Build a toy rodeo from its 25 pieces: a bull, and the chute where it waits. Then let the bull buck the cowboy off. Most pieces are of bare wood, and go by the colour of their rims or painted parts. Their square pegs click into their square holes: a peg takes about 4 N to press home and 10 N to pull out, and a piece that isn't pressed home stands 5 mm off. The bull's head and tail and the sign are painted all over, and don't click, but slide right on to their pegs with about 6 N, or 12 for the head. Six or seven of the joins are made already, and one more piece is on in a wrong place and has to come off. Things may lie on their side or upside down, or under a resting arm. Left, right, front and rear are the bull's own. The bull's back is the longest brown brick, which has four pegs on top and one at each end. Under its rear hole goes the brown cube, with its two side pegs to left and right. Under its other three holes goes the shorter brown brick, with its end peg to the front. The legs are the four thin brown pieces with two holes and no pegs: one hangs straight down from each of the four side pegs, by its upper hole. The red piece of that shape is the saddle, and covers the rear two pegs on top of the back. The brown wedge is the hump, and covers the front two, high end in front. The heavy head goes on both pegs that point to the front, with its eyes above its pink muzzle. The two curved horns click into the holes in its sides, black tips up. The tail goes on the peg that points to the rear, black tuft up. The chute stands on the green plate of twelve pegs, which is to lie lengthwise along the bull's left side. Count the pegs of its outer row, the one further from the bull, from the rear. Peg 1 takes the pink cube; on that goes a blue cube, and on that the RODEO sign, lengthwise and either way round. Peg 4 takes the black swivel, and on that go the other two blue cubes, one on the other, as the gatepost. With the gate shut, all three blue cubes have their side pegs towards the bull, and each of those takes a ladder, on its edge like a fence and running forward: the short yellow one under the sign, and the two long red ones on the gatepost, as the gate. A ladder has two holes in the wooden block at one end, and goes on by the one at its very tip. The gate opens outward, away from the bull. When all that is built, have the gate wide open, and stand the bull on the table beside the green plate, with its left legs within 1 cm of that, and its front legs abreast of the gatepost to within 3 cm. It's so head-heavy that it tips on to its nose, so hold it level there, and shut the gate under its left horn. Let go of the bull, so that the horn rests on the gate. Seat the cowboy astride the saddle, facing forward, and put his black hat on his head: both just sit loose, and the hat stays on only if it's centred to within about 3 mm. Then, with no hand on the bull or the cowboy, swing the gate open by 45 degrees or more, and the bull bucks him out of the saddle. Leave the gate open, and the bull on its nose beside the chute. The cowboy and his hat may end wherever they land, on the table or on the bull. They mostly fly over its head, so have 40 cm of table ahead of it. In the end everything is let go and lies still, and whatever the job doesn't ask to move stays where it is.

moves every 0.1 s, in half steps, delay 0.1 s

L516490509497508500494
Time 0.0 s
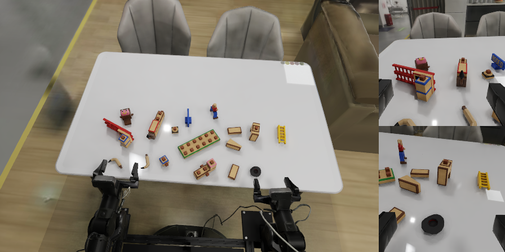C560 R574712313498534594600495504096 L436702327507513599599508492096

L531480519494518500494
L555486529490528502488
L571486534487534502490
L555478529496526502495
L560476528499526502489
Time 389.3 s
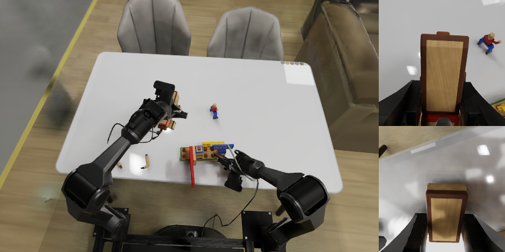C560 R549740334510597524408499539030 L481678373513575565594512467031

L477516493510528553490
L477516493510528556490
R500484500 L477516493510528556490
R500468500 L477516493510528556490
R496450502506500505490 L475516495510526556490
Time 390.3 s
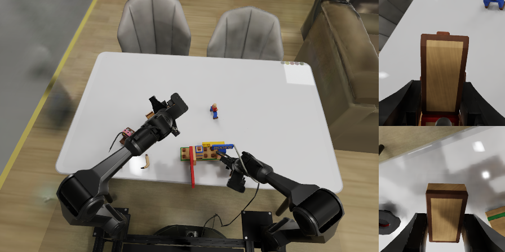C560 R549730332505595530409492541030 L479680368503569572553560440031

R450424515543498545490 L474510499512524560490
R448424511543498548490 L474510499513524559490
R447420515546496548490 L476508500513524559490
R443416520545494549490 L476508500514524560490
R438406529546494550490 L480506501514526560490
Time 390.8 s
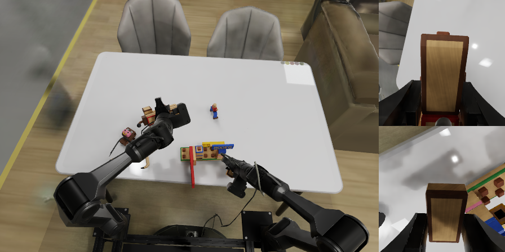C560 R544721331485586549415463538030 L478680367499564576522575437031

R435398536546492550490 L483504501514526560490
R431390543545492552490 L485504503514524560490
R428384547545490552490 L485504503516524558490
R438400539537490543490 L482504506514516549490
R439394540534490543490 L482504506513514546490
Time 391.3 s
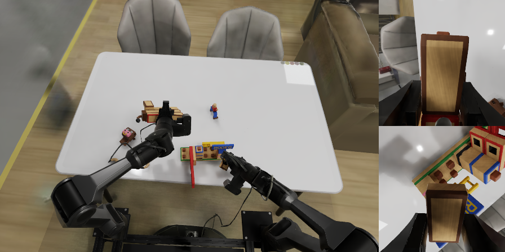C560 R536710335466569564426439528030 L479680365499559581489580441031

R435384545536490544490 L483502504515514547490
R435380545536488544490 L483502504513514546490
R430376548535486546490 L485504505515514547490
R429374549533486547490 L485504505515514547490
R429372549532484549490 L485504505515514547490
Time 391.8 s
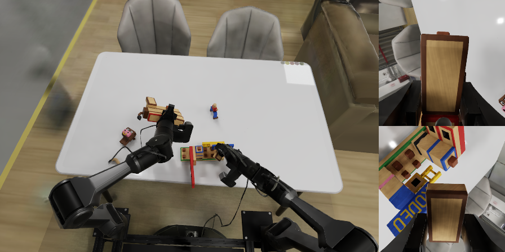C560 R528699342454553571437424517030 L480681363500554584466579449031

R424370548531478547490 L485502505516514548490
R420370547529474546490 L485502505518514550490
R421376540526472543490 L485502505516512548490
R419382539520468544490 L486502504516514548490
R419386542518464544490 L487500502518514550490
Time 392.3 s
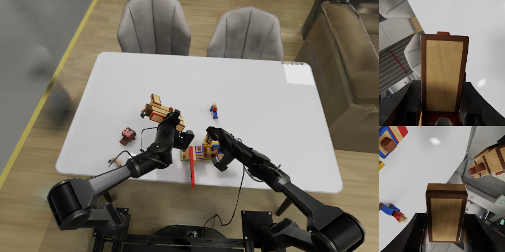C560 R518687354441537572451413505030 L481682362503550587446574460031

R426394534514466541490 L486500504518512547490
R427406532507458538490 L487502502519514551490
R427416535501454538490 L489504501522516554490
R434436533491450535490 L491504498524520558490
R444450523485450529490 L493504499524520558490
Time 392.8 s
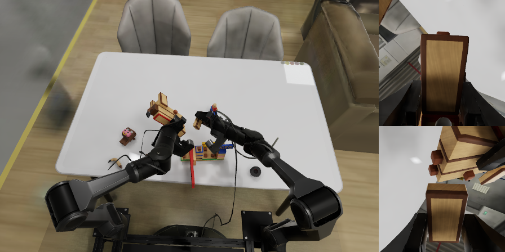C560 R507683365425529559462407498031 L484683360509546588428564474031

R462448504489462525490 L489500504522512548490
R473450495490468521490 L488500505523510544490
R479450490492474519490 L486498504523508541490
R481448492490476518490 L485500505521506540490
R484446491493480518490 L484498507520504538490
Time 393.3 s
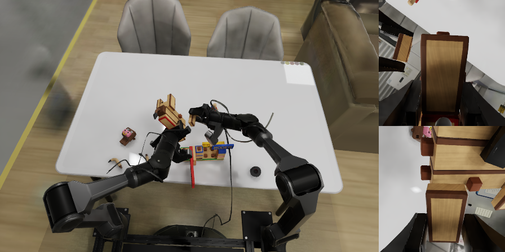C560 R502689371414533540465406504031 L486684357515542590414551491031

R488436487497486519490 L480494511518498531490
R485430484501490520490 L480496511519498530490
R480424483503492521490 L479496509521498531490
R475424483505492522490 L481498507521502534490
R472424484506492521490 L484498507523502535490
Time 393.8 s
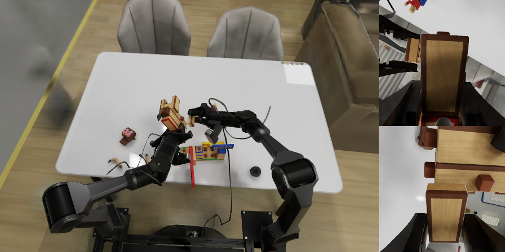C560 R501693372413536534464407508031 L488686355519541589409543500031

R470424482506492521490 L482496508523502535490
R475420483506494521490 L480494511522498530490
R482418484506496521490 L477492514519494524490
R488416487506496521490 L476490516517490520490
R489416488506496521490 L474490518517488520490
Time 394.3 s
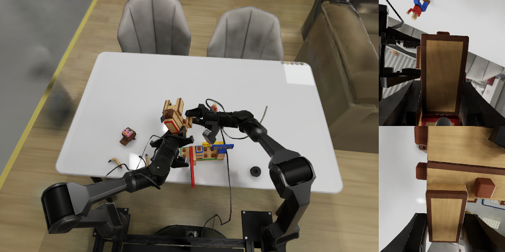C560 R499694372413537532464407508031 L489686354522540589407537507031

R489416488506496521490 L474490518517488520490
R489418485506496521490 L473490519518488518490
R489426485506496518490 L473492519517488517490
R492442488504496514490 L476494516512488513490
R495458490504498511490 L480502511506490511490
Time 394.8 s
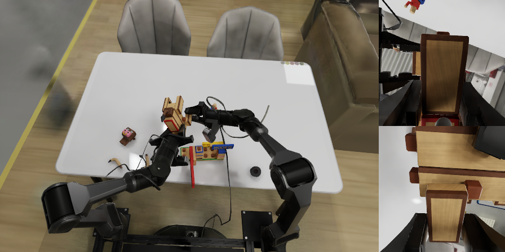C560 R498689372411532532468406506031 L488684355520535592406532508031

R497468492501498508490 L485510505502492507490
R498484496 L490506502499494504490
R500510503 L490494502
R502520504 L493490502
R502520504 L497490503
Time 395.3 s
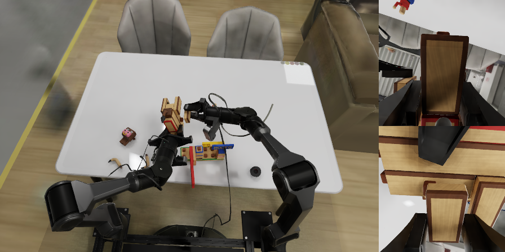C560 R497681370409526531474404504031 L486686356515536592404527505031

R502520504 L500490503
R502518504 L502490501
R502514504 L500494500
R503510503
R502506501
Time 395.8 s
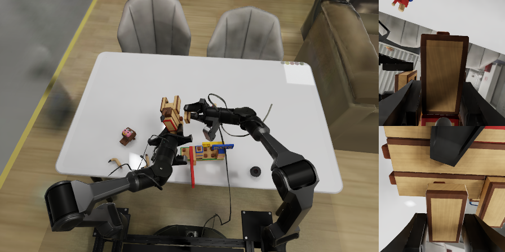C560 R497683370409527531473404505031 L486686356514535593404528504031

hold
hold
hold
hold
R497504500
R496508502497498500490
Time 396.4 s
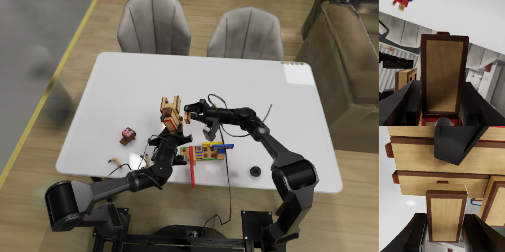C560 R497683370409528532472404505031 L486686356514535593404528504031

R495510503
R492508503494498500490
R490500502
R489494501
R489492498
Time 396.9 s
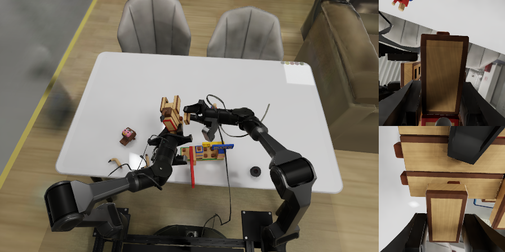C560 R496686371409530530471404508031 L486685356514535593404528504031

R490492499
R492494501
R493494502
R493492505
R495492506
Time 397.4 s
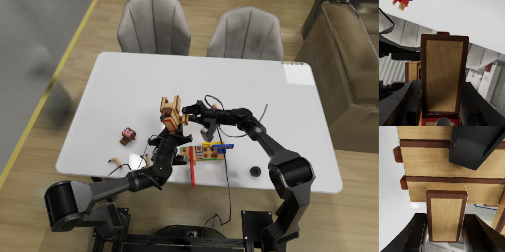C560 R495687371409530530471405508031 L486685356514535593404528504031

R495488506
R495486506
R495486503
R494484500
R494488495
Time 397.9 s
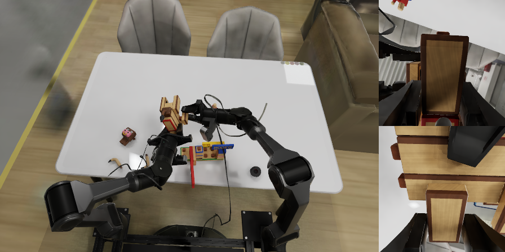C560 R494687371409530530471405508031 L486685356514535593404528504031

R494488492
R495492493
R497494495
R497496497
R497496500
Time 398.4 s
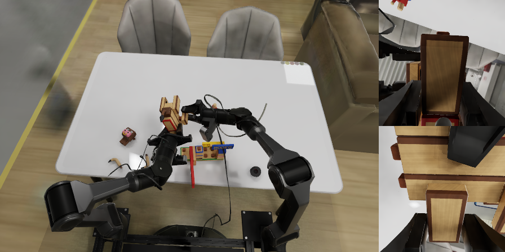C560 R494687371409530530471405508031 L486685356514535593404528504031

R496492502
R495490503
R493488502
R493486499
R494488495
R494490495
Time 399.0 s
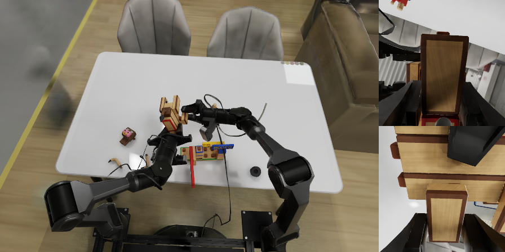C560 R494687372409530530471405508031 L485685356514535593404528504031

R494490495
R494492495
R494492495
R493492496
R493492496
R493492496
R493492496
R493494496
R494494498
R495494496
R495494496
R495496496
R495496496
R497496497
R497496497
R497496497
R497496497
R497496497
R497498497
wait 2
R507498498
R514498499
R518496500
R524496500
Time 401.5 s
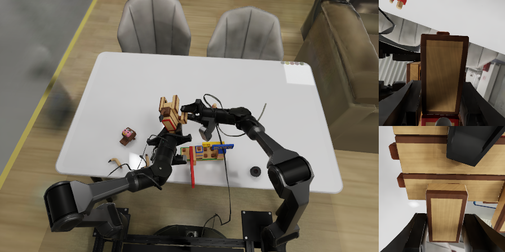C560 R494686372409529530472404508031 L485685356513535593404528503031

R523498501
R523494501
R521492503501500498490 L495498503
R523494507 L488500505
R523494507 L486500507
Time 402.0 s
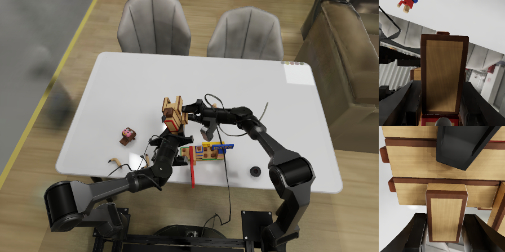C560 R494685370409529529472404507031 L487685355517535592404528507031

R520494507 L488500505
R520494507 L488500505
R520494507 L488500505
R520494507 L490500505
R516494503 L492500503
R510496503 L492500503
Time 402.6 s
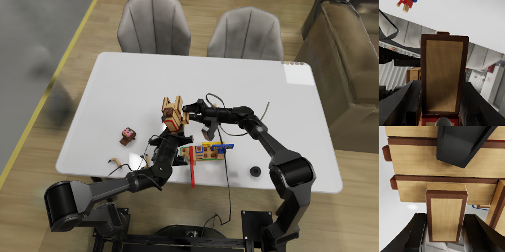C560 R495684370408528528472404506031 L487685355516535592404528506031

R509506508 L496500502
R508512512
R506512511
R502512507
R502510507
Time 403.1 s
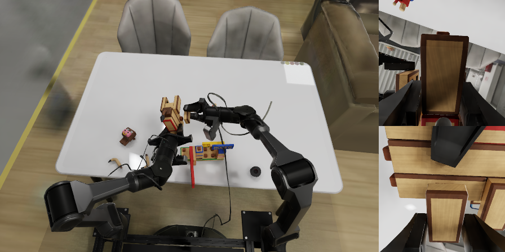C560 R496682370408528528473404505031 L486685356515535593404528505031

R500510506
R500508506
R500506503
hold
hold
hold
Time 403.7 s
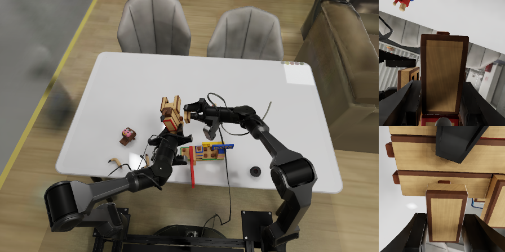C560 R497683371409528529472404506031 L486685356515535593404528505031

hold
R494504498499502502490
R487508497
R486506498
R484500497
R487500497
R490500497
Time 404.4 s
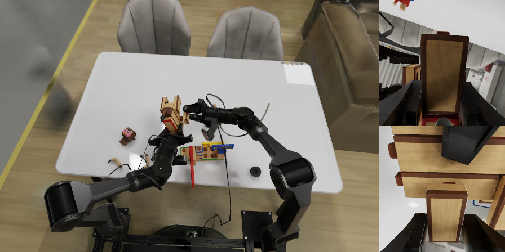C560 R495685371409529530472404507031 L486685356515535593404528505031

R493500499
R493500502
R493496502
R493492502
R493486499
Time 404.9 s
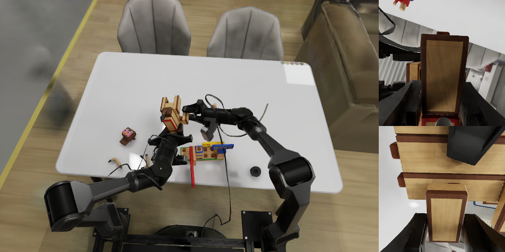C560 R495686372409529530472404508031 L486685356515535593404528505031

R490484497
R491486492
R494488489
R494492489
R495496490
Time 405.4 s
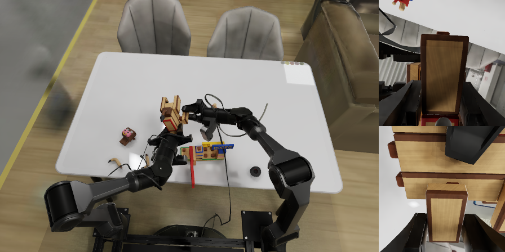C560 R495686372409529531472404508031 L486685356514535593404528504031

R494494495
R494494498
R493490499
R493488502
R493486499
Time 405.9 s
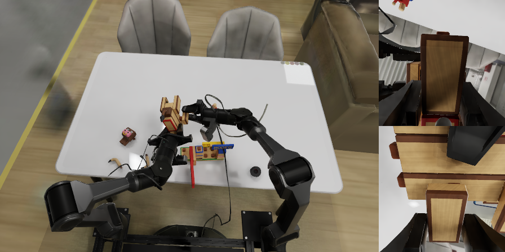C560 R495686372409529531472404508031 L486685356514535593404528504031

R493484496
R492488491
R494490489
R492492491
R492494491
R492492491
R491492492
R491492492
R491492492
R492492493
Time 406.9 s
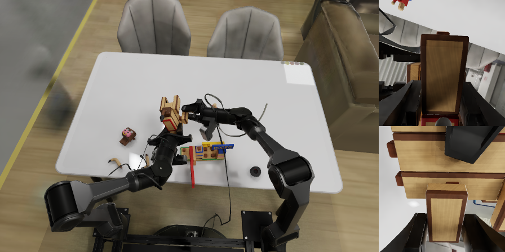C560 R494686372409529531472404508031 L486685356514535593404528504031

R494492492
R494494492
R495494493
R495496496
R495496496
R497496497
R497496497
R497496497
R497496497
R497496497
R498498496
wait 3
R505492497
R514488496
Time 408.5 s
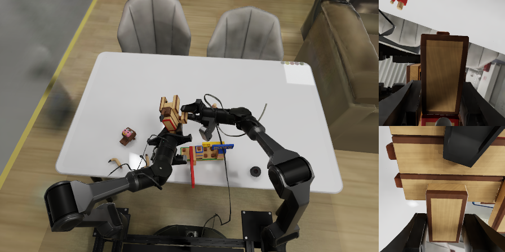C560 R494685371409528531473404507031 L485685356514535593404528504031

R513490498
R515498505
R515506510501506496490
R515508513501506496490
R512508513501506496490
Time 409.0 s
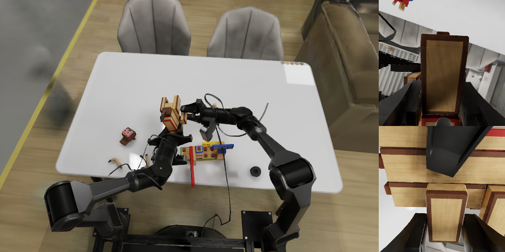C560 R493683369408527528474404506031 L486685356514535592404528504031

R510510513498506496490
R505512512498506496490
R504512511500506497490
R504512514
R504512514
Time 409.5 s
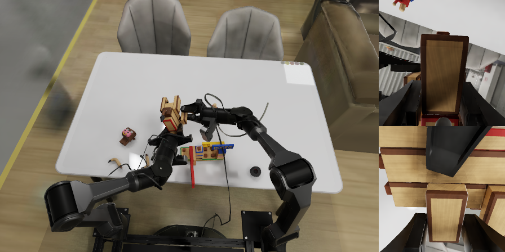C560 R494683369408527529473404507031 L486685356515535592404528504031

R503510515
R501508517
R501506514
R500502513
R501506508
R500508506
R502510507
R502514507
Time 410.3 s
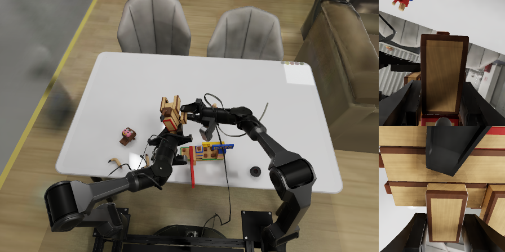C560 R493683370409528529473404507031 L486685356514535593404528504031

R502514510
R504516514
R503512515
R501510517
R501506514
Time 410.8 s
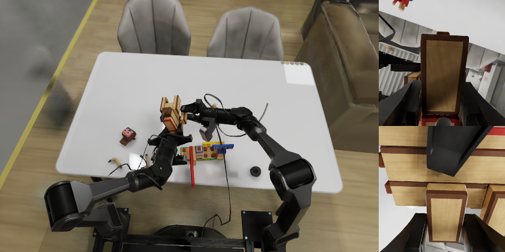C560 R493683370409527530473404507031 L486685356514535593404528504031

R501504511
R501506508
R500508506
R500510506
R502512507
R501512508
R499512510
R499512510
R499512510
R499512510
R499512510
R501510508
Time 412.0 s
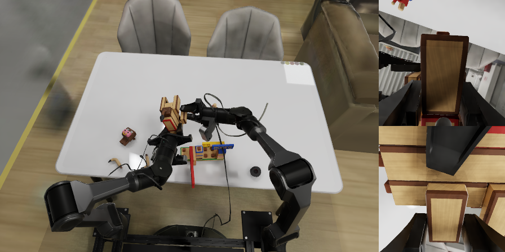C560 R493683370409528530473404507031 L486685356514535593404528504031

R499510507
R500510506
R500506503
R502504501
hold
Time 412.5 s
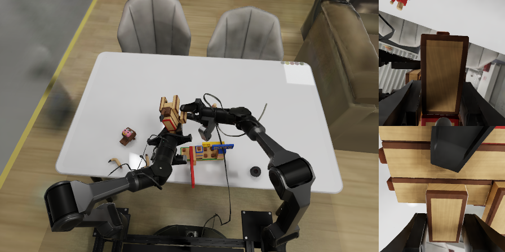C560 R493684371409528531473404507031 L485685356513535593404528503031

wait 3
R508500499
R516498500
R520496499
R521494497
R520488496
R521488497 L493500502
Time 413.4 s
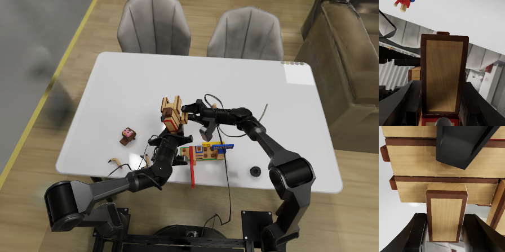C560 R494685371409529531472404508031 L487685356515535592404528505031

R524492500 L492498503
R521492500 L492498503
R515488497 L492500503
R507484495 L493500502
R505482494 L493498502
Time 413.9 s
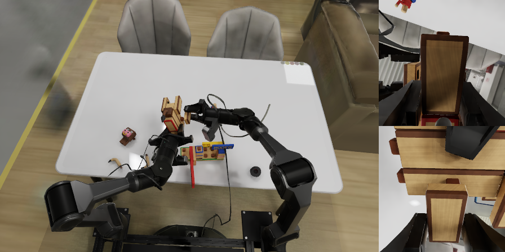C560 R497686372410530532472404509031 L487685356516535592404528506031

R505482494 L493500502
R505484494 L496500502
R505484494
R502484494
R500488497
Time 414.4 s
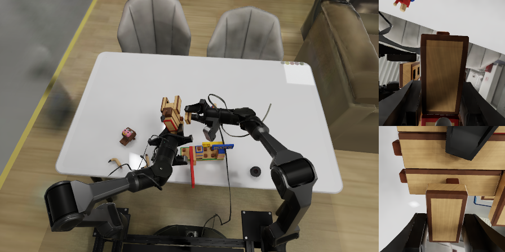C560 R497685371409529531472404508031 L486685356515535592404528505031

R500494500
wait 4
R496500499
R493500496
R491500498
R489498498
R487500500
R487500500
R487504500
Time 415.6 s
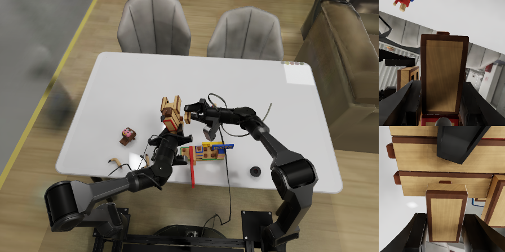C560 R496684370409528530473404507031 L486685356515535593404528505031

R487506502
R489506504
R490506505
R493508508
R495508509
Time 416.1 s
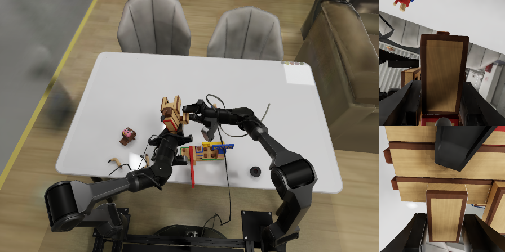C560 R495684370409528530472404506031 L486685356515535593404528505031

R494506510
R492504512
R492504509
R493504505
R494508500
R494510498
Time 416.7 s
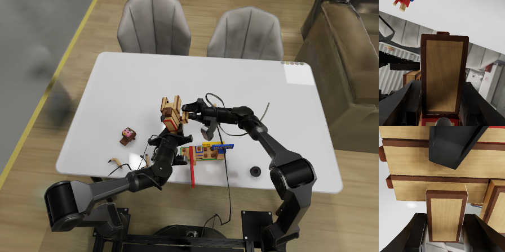C560 R495683370409528530473404506031 L486685356515535593404528505031

R496514499
R497516500
R499514504
R498512509
R498508511
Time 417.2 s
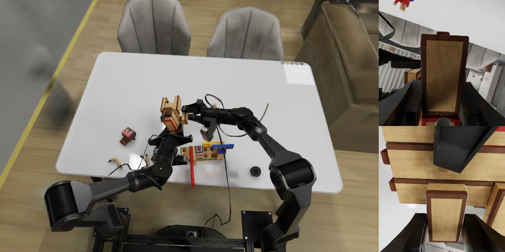C560 R494684370409528530473404506031 L486685356515535593404528505031

R497506510
R493502508
R495502503
R494506500
R496510499
